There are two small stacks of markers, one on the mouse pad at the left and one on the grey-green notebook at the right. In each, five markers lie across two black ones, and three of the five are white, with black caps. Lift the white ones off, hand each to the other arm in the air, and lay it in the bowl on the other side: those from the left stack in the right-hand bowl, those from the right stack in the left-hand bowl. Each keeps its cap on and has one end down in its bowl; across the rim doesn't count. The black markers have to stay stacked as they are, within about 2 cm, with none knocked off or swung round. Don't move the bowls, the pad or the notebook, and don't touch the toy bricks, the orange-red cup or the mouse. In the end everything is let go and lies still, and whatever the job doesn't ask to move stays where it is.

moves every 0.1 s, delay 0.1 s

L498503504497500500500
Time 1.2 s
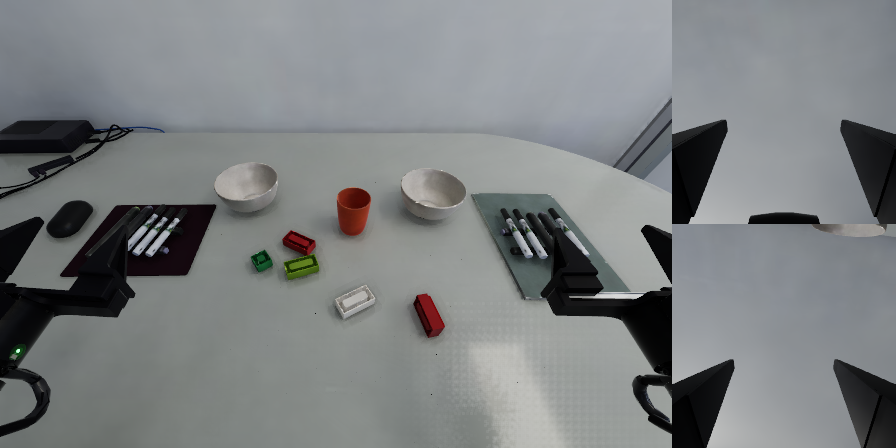C546 R576557304509498600401514509088 L426556307501495600401486500088

L497507508493500499500
L492514516485499499490
L490518522480500498490
L487521526477499498487
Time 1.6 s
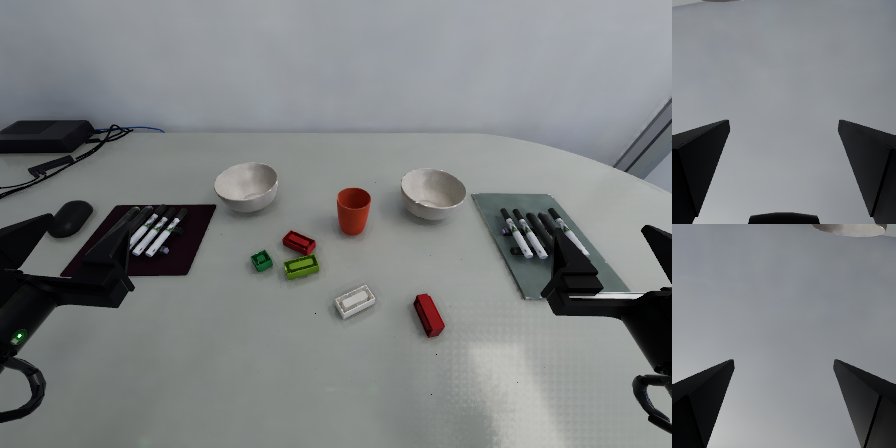C546 R576557304509498600401514509088 L425559311502506600401487503082

L486522527476499498492
L488522527476499498489
L487522526476499498492
L488521525477501499489
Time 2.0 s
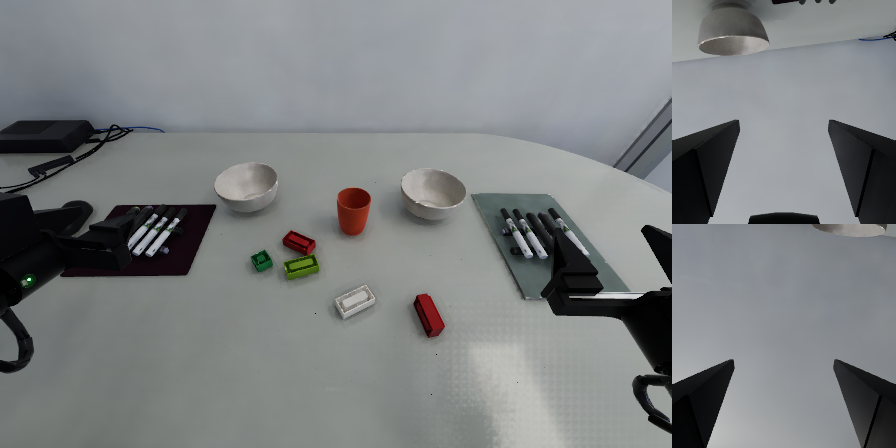C546 R576557304509498600401514509088 L421565321501534594401489505067

L488520525477501499492
L488520526477500498489
L489520526477500498492
L488521526477501499489
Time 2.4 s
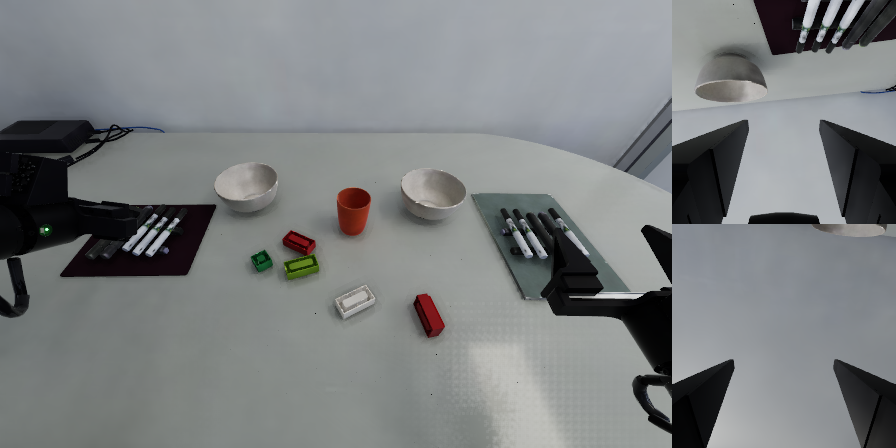C546 R576557304509498600401514509088 L417572330503560580401492509053

L488522525478501500492
L488523525478501500489
L489524525478501500492
L489527525478502500489
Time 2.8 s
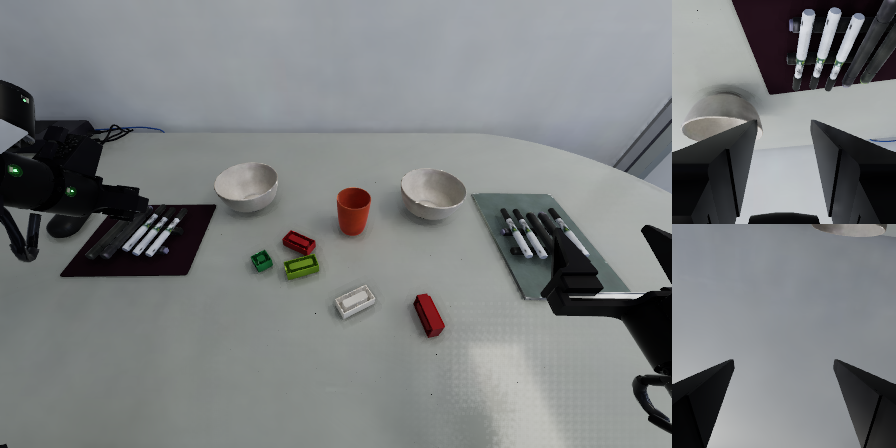C546 R576557304509498600401514509088 L413580339503580559401494513039

L489529525478502500493
L490532522479501500490
L492531519483501500493
L495524512488501500500
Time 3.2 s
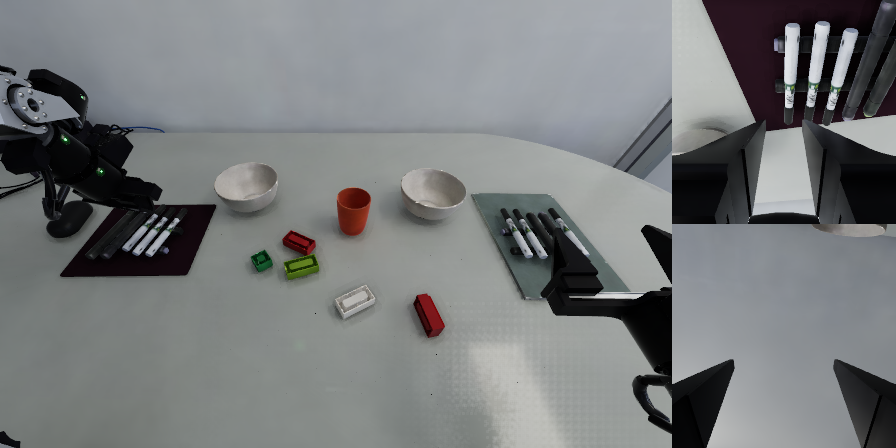C546 R576557304509498600401514509088 L409591348503593536401497516027

L497521507492501500500
L498519504494501500500
L499517502495501500500
L500516500496500500500
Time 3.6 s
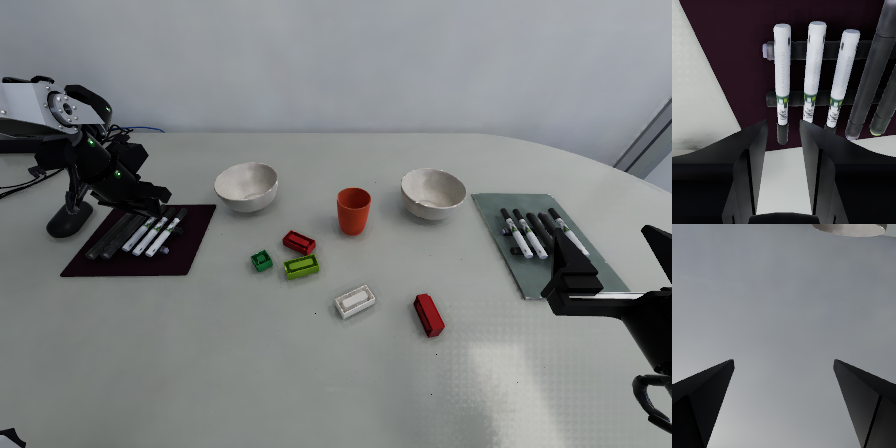C546 R576557304509498600401514509088 L408598351503596527402498517025

L500513500497500500500
L500509500
L500508500498500499500
L500508499
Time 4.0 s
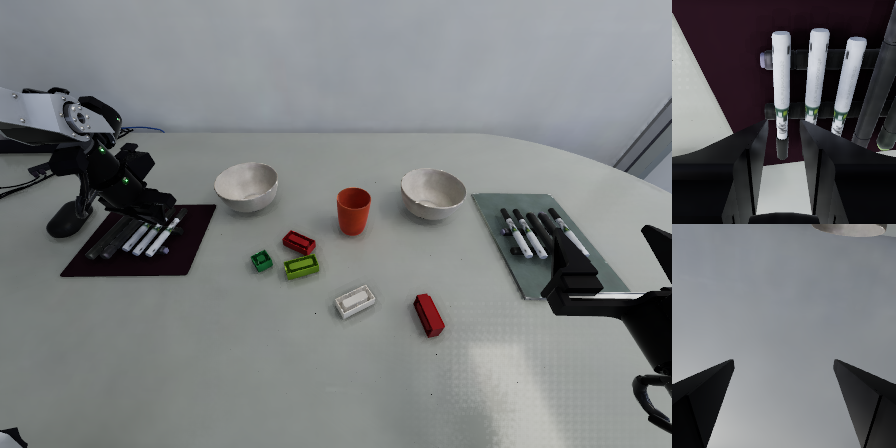C546 R576557304509498600401514509088 L408602351503597523402498518025

L500509498
L500509498
L501507497
L501505496
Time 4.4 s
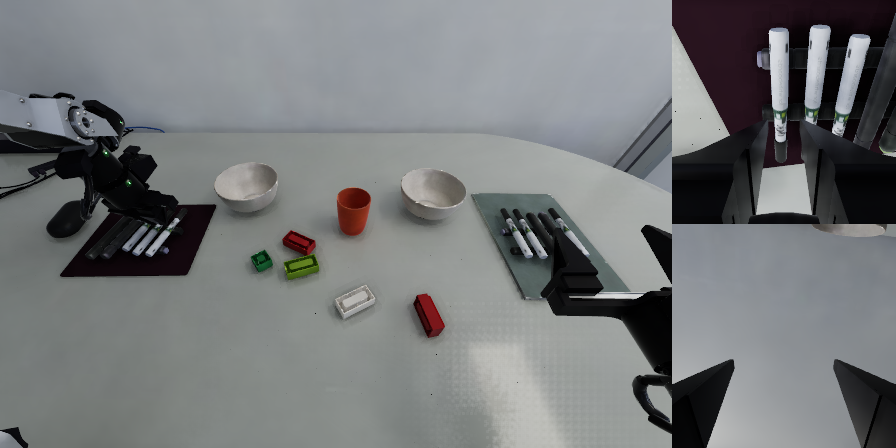C546 R576557304509498600401514509088 L408604352503597523402498518025

L501503497
L500502498
L500502497
L500502498
L500501498
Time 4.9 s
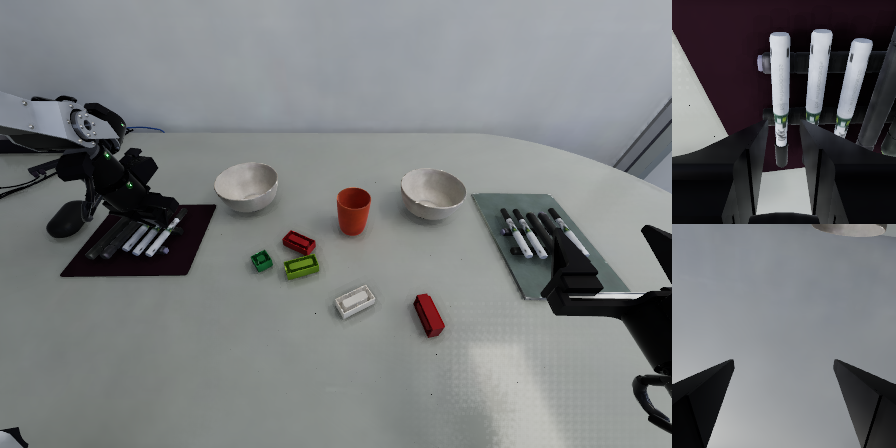C546 R576557304509498600401514509088 L408605352503597523402499518025

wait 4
R497501501500498500500 L501511499
R493502503499497500500 L501521499
R485504506498494501500 L500522497
R478508509497490501500 L500517497
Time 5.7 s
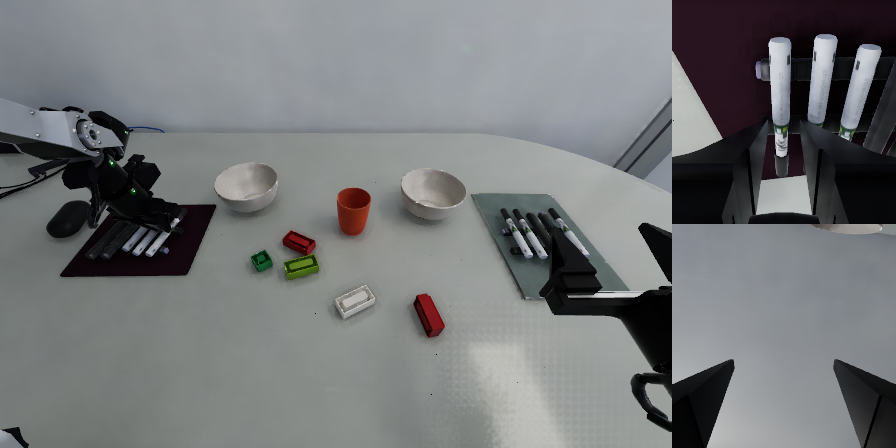C546 R574557304506497600401514506088 L408609352503597523402499518025

R474510511496488501493 L500508499499500500492
R473512512495487501493 L500502501500500500492
R471513512494487501492 L500500501500500501485
R472514512494487501500 L500500501500500501489
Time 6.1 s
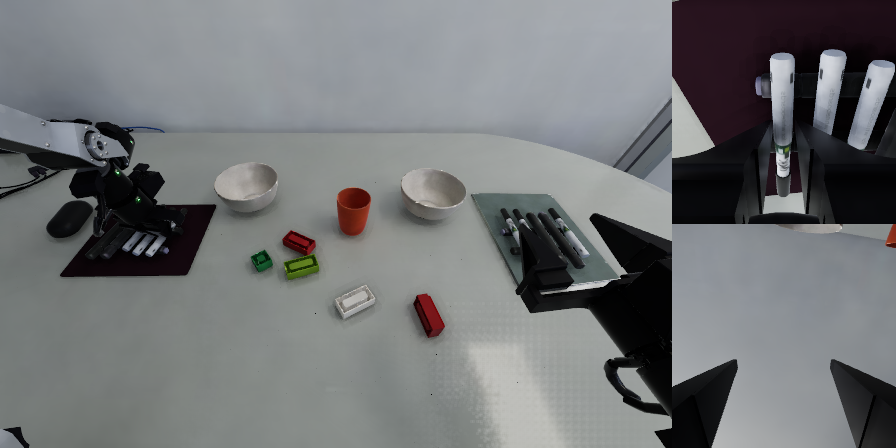C546 R565558308491499600401512491081 L408612351503598522402499518015

R471514512494487500494 L499500501500500500493
R472514512494487500500 L499500501500500500494
R471513512494487500495 L500492500500500500494
R472511512494487500500 L500485500
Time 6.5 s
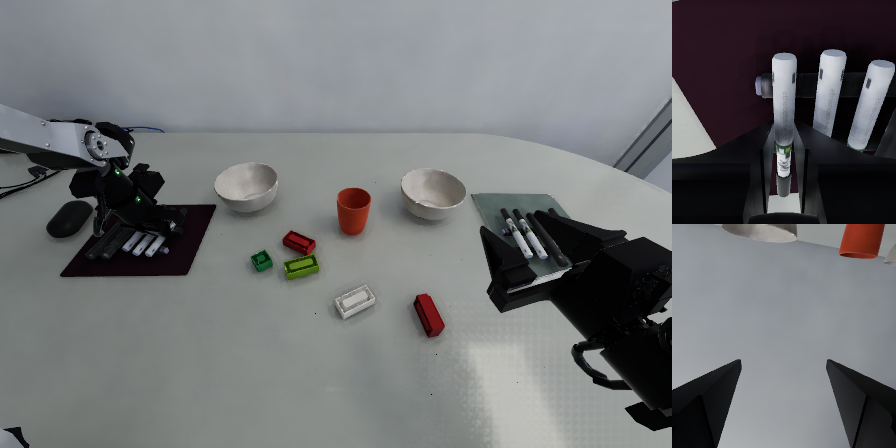C546 R554562313474505596404511473075 L408612351503598521402499518013

R474510511495488499495 L501471501501498500490
R477509511495490499500 L502460503502497501490
R481508509496492500500 L503461504502497501490
R481507508497491500500 L509462504502494501490
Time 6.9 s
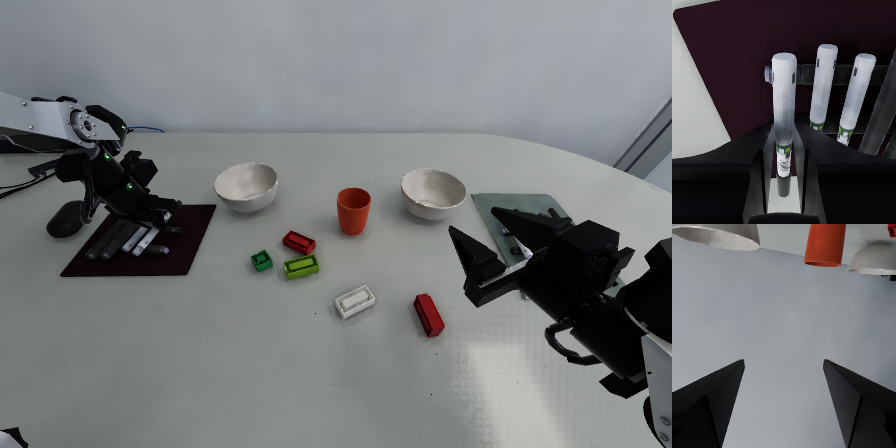C546 R545565317460510591409509459070 L408603350503598520401500515013

R479507508497490499500 L515463501501490500490
R481506508497492499500 L516467501502491500490
R479506509497490499493 L520470501502488501490
R474507510497488499493 L525474499501483501490
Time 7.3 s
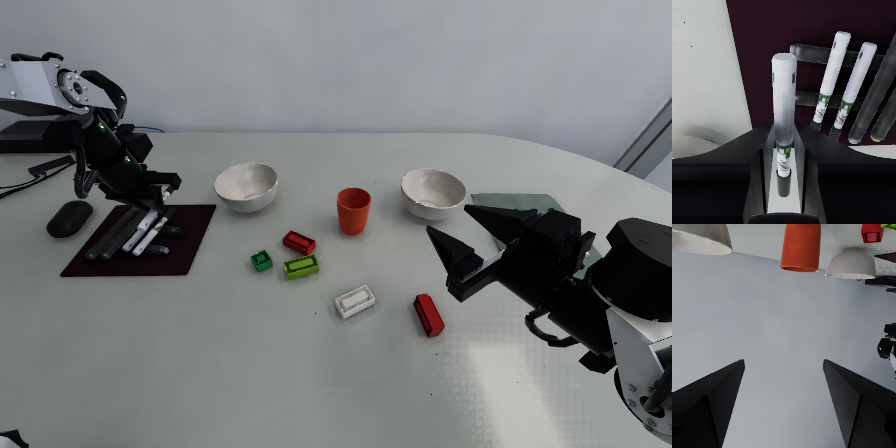C546 R538567320449513585415508448068 L413592350500598521400500501013

R472508512496488499492 L531478499501482500490
R471509512496487499500 L531482499502483500490
R472508513497487498494 L530487498501483501490
R472508513497487498500 L531490497500482501490
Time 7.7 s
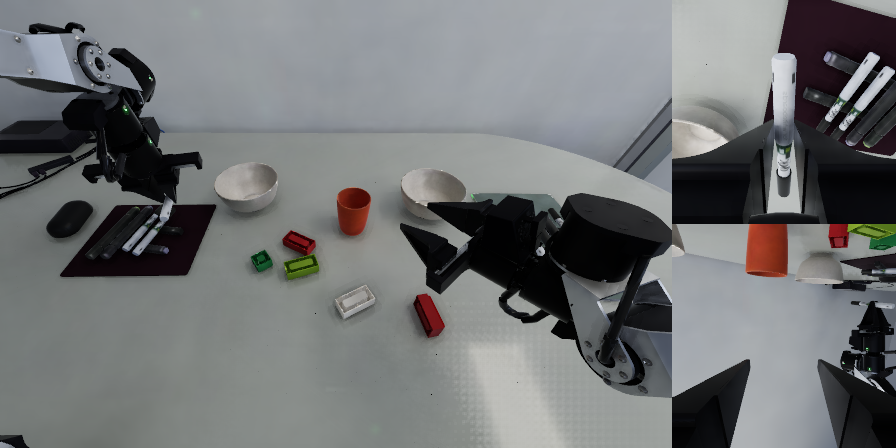C546 R527570324436518575425506434059 L424585348494598520404500473013

R472508512496487498495 L531493498501482500490
R471509512496487498500 L531495498501483500490
R471509512496487498495 L530498497500482501490
R471509512497487498500 L531498498500482501490
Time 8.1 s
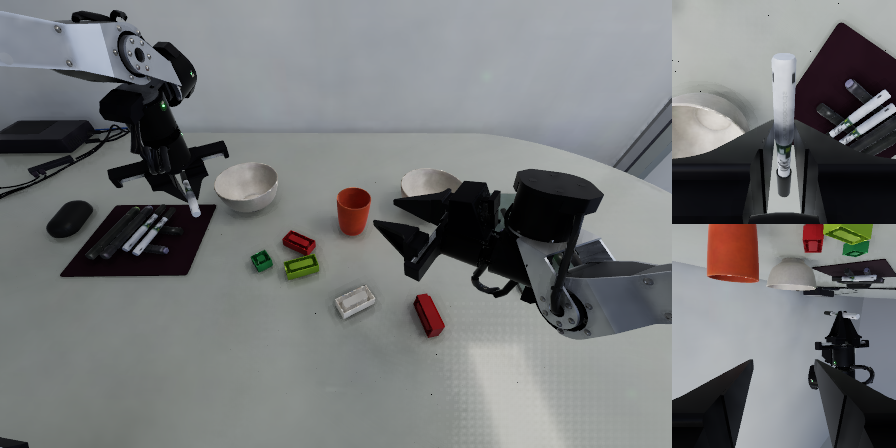C546 R517572328424522562438504422053 L435583347488598519415500447013

R472509512497487498494 L531499498500483500490
R472509512497487498500 L531499498500483500490
R472508512497487497494 L530499498500482500490
R471508512497487497500 L531498498500482500490
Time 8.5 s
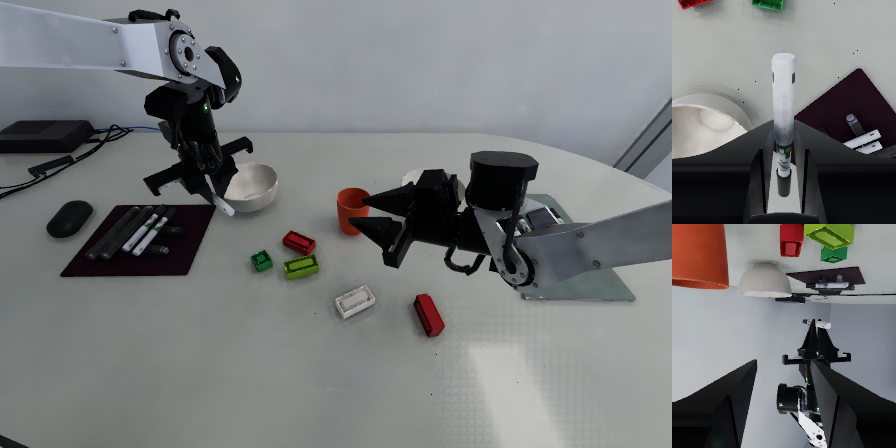C546 R506575332416526547452503412046 L446583345484598514433500426013

R471507512497487498495 L531498498500482501490
R471507512497488498500 L532498498500482501490
R471508511498488497495 L534499498500483500490
R472507510498489498500 L532499498500484500490
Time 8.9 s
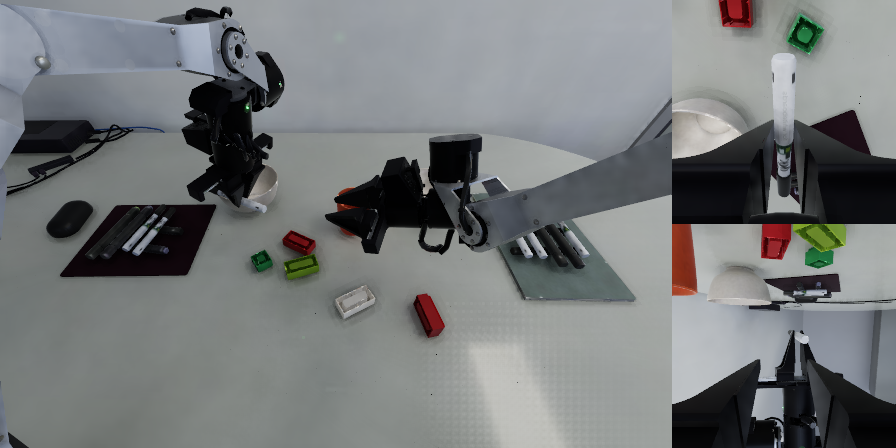C546 R496578336410531531468501405041 L458582343481598509456500410013

R481505507499493499500 L522499499500490500490
R485504505499495499500 L518499500500493500490
R487503503499495499500 L516499499500492500490
R487502503499495499500 L516499499501493500490
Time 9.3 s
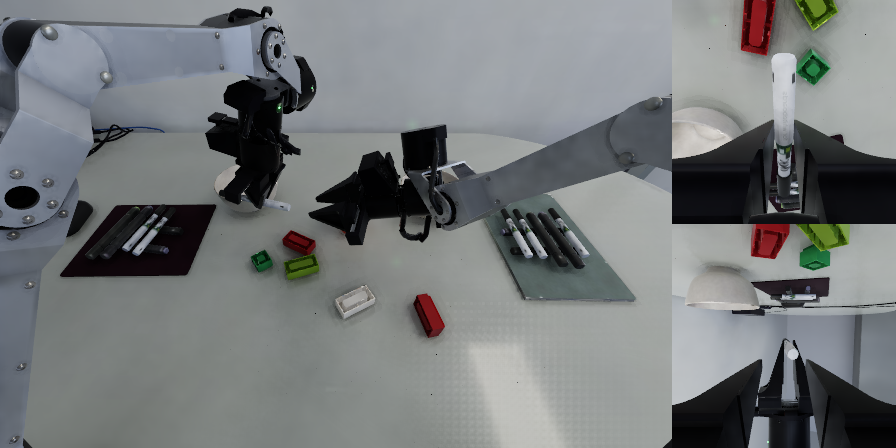C546 R489580339408533522477500403038 L466582342479598506471499404013

R490502502500496499500 L515499499500495500490
R491502502 L512499499500496500490
R493502501499498500500 L508499500500497500490
R494502500 L507499499500497500490
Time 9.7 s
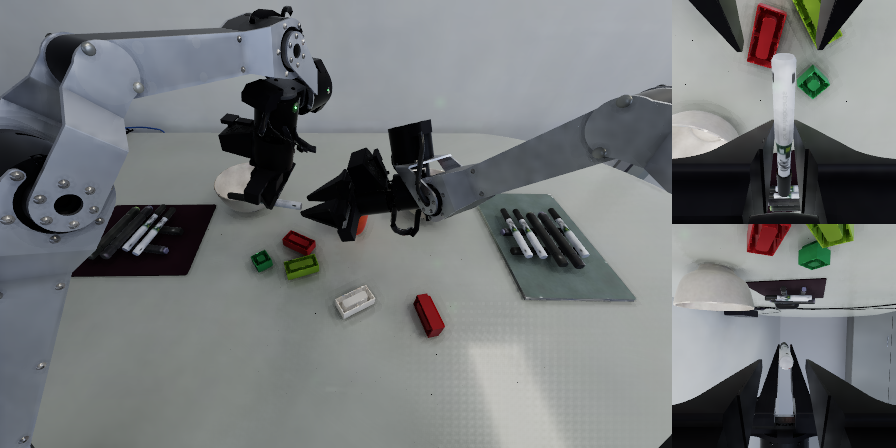C546 R486580340408534518480500402038 L471582342478598504478500402013

R494502500499498500500 L508499499
R494501500 L509499499500498499490
R494501500 L508499499500498499490
R496501500 L505499499
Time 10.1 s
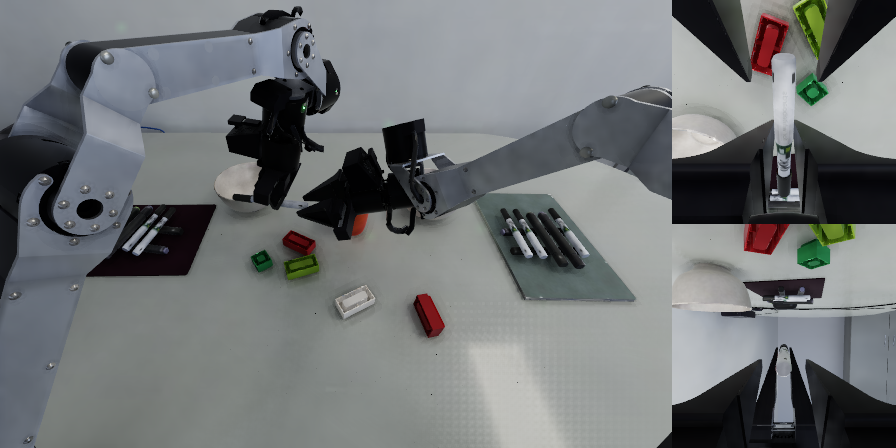C546 R484580340408534517482500402038 L473582341479598504482500402013

R498501499 L502499499
hold
hold
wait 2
R499501500500499500468
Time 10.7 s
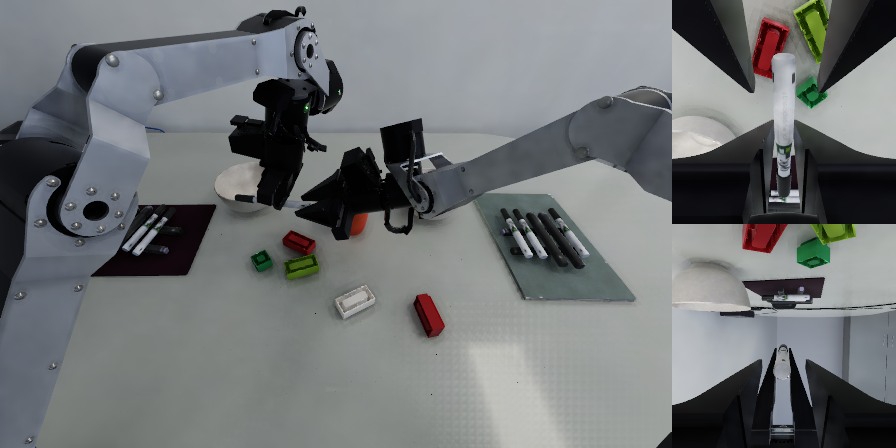C546 R483580340407534517482500402038 L474582341479598503482500402013

R499501500500499500468
R500500500500499500480
R500500500500500500494
R500500500500500500494
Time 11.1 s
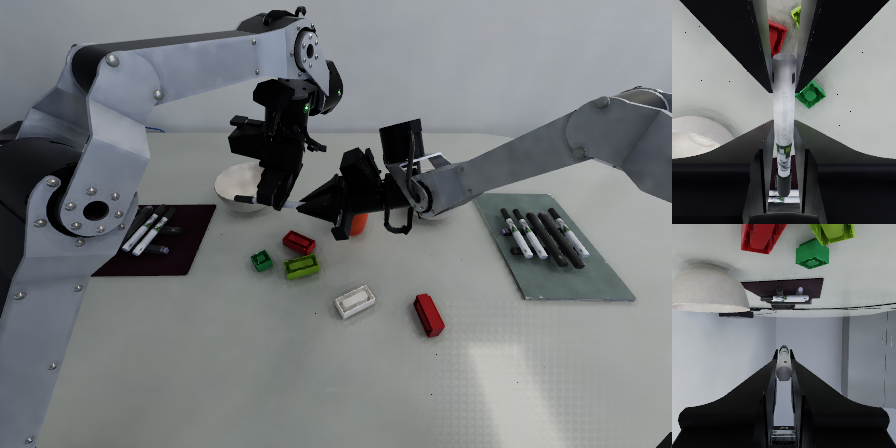C546 R483580340407534516483499401013 L474582341479598503483499402013

R500500500500500500494
L501499501501500500514
L501499501501500500512
L501494500500500500509
L500489500
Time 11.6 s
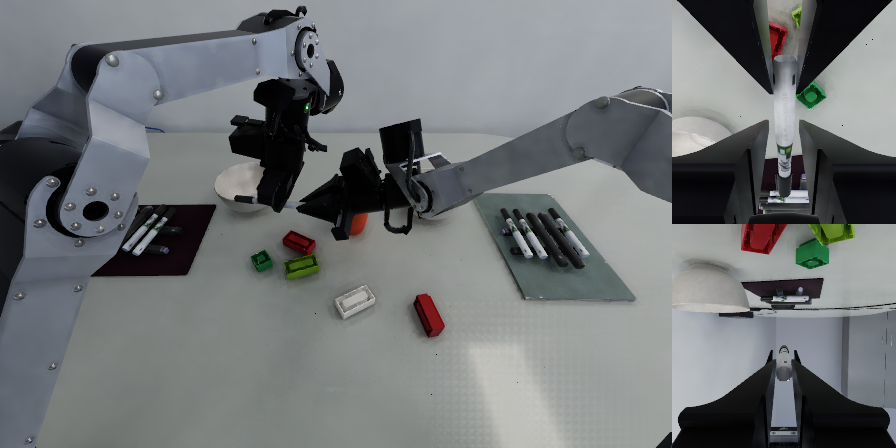C546 R483581340407534516483499401013 L474582341479598503482499402024

R506499501500501499490 L491488502500504500500
R511499501500502498490 L483489503501509500500
R523497503500505497490 L474496503500513500500
R533494506500507496490 L469500503500514500500
